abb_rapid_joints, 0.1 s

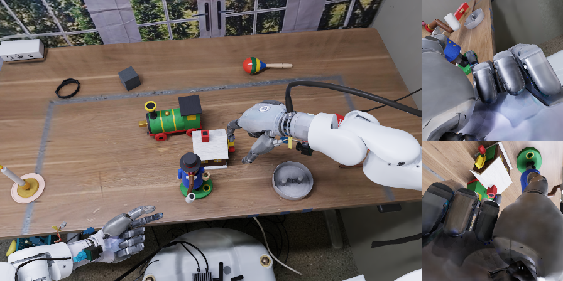R joints -73 -84 2 -144 -8 -12 23, 397 -125 201, -5 21 -98, -96 -28 -1, 55, tips -52 -136 228, -47 -203 229, -17 -148 123, 4 -150 118, 19 -160 112. L joints 97 56 -11 -124 -95 46 0, 301 106 115, 10 -97 24, -10 -25 -96, 35, tips -70 137 224, -70 183 225, -34 144 125, -13 145 122, 3 153 113. Camera 44 12 879, 50 -9 -86, -17 -98 0
T_ROB_R: MoveAbsJ [-73.5,-84.0,2.0,-143.5,-7.9,-12.0,22.6], vmax, fine, tool0;
T_ROB_R: g_MoveTo 54.6;
T_ROB_R: Set_thumb [-52.0,-136.3,228.1];
T_ROB_R: Set_index [-47.2,-202.5,228.7];
T_ROB_R: Set_middle [-16.6,-148.4,122.8];
T_ROB_R: Set_ring [3.8,-149.8,117.7];
T_ROB_R: Set_little [19.0,-160.1,111.8];
T_ROB_L: MoveAbsJ [97.3,55.6,-11.4,-124.4,-94.8,46.2,-0.4], vmax, fine, tool0;
T_ROB_L: g_MoveTo 35.0;
T_ROB_L: Set_thumb [-70.4,137.2,224.2];
T_ROB_L: Set_index [-69.8,182.6,224.6];
T_ROB_L: Set_middle [-34.4,144.1,124.5];
T_ROB_L: Set_ring [-12.7,144.9,121.9];
T_ROB_L: Set_little [3.4,152.5,113.5];

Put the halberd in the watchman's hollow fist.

T_ROB_R: MoveAbsJ [-94.5,-68.9,26.7,-136.7,-15.8,1.6,32.2], vmax, fine, tool0;
T_ROB_R: g_MoveTo 57.3;
T_ROB_R: Set_thumb [-52.0,-136.5,228.1];
T_ROB_R: Set_index [-47.2,-202.3,228.7];
T_ROB_L: MoveAbsJ [102.8,53.0,-13.7,-123.2,-92.5,43.7,-4.9], vmax, fine, tool0;
T_ROB_L: g_MoveTo 36.9;
T_ROB_L: Set_thumb [-70.3,137.4,224.1];
T_ROB_L: Set_index [-69.5,181.9,224.4];
T_ROB_L: Set_little [3.4,152.7,113.3];
